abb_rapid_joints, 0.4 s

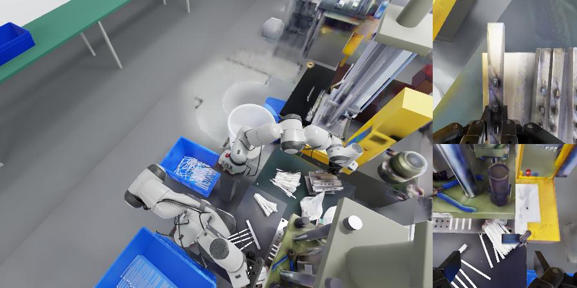R joints -3 -64 -7 -162 -3 126 -9, 348 -333 461, 48 0 -88, 2 -100 1, 88. L joints 10 34 15 -100 -12 133 -3, 616 545 166, 2 -1 -100, 54 -84 2, 16. Camera 191 -369 1555, -26 43 -87, 86 51 0
T_ROB_R: MoveAbsJ [-3.3,-64.3,-7.2,-162.2,-2.9,126.3,-9.1], vmax, fine, tool0;
T_ROB_R: g_MoveTo 88.3;
T_ROB_L: MoveAbsJ [10.2,33.9,14.6,-99.7,-11.9,132.9,-3.1], vmax, fine, tool0;
T_ROB_L: g_MoveTo 16.1;

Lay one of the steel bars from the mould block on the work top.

T_ROB_L: MoveAbsJ [9.2,32.1,15.6,-100.9,-10.3,131.2,-4.2], vmax, fine, tool0;
T_ROB_L: g_MoveTo 0.1;
